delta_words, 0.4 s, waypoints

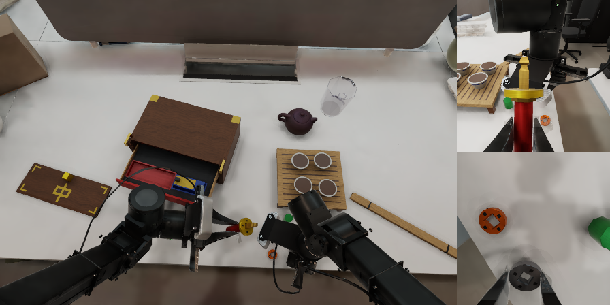R 165 719 96, -7 100 4, 39 0 92, 28. L 11 618 124, 98 20 -3, -3 0 -100, 16. Camera 750, 0 90 44, 100 0 0

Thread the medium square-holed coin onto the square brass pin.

R left 9 up 58 away 2 tipnear 2 cw 8 tipleft 7 close 28 L left 1 up 4 near 1 tipright 9 close 16
